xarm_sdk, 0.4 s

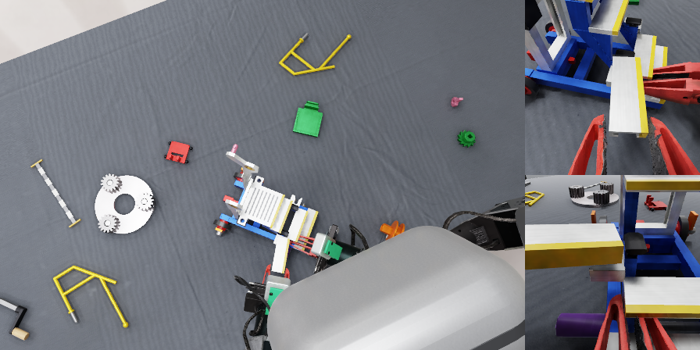R 243 -23 44, 72 65 -26, 67 -74 1, 8. L 196 44 96, 66 -50 -55, -60 -80 1, 26. Camera 217 68 923, 21 -10 -97, -44 -90 0
right.set_servo_cartesian([242.9, -23.4, 44.3, 178.7, -74.9, 43.6])
right.set_gripper_position(73)
left.set_servo_cartesian([195.9, 44.4, 96.4, 179.4, -56.5, -36.5])
left.set_gripper_position(242)

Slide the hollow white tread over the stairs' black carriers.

right.set_servo_cartesian([243.1, -23.3, 44.3, 178.6, -74.9, 43.5])
right.set_gripper_position(0)
left.set_servo_cartesian([203.5, 44.2, 95.4, 179.8, -56.6, -37.0])
left.set_gripper_position(0)
